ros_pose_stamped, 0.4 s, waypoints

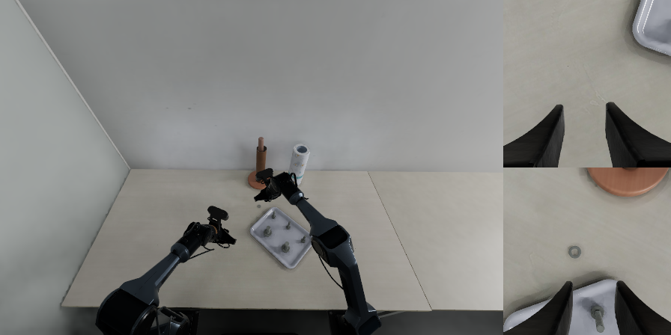R 480 -33 136, 35 15 -92, 43 -90 2, 33. L 299 165 135, 41 -18 -89, -40 -92 0, 32. Camera -61 43 952, 66 0 -75, 0 -100 0
right_pose: {position: {x: 0.4802, y: -0.0329, z: 0.1360}, orientation: {x: -0.956, y: -0.220, z: -0.193, w: 0.035}}
right_gripper: {position: 0.0326}
left_pose: {position: {x: 0.2985, y: 0.1650, z: 0.1353}, orientation: {x: 0.953, y: -0.198, z: 0.226, w: 0.046}}
left_gripper: {position: 0.0321}

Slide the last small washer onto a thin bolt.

right_pose: {position: {x: 0.5006, y: 0.0026, z: 0.0509}, orientation: {x: -0.948, y: -0.260, z: -0.179, w: 0.048}}
right_gripper: {position: 0.0328}
left_pose: {position: {x: 0.2986, y: 0.1653, z: 0.1352}, orientation: {x: 0.953, y: -0.198, z: 0.226, w: 0.046}}
left_gripper: {position: 0.0327}
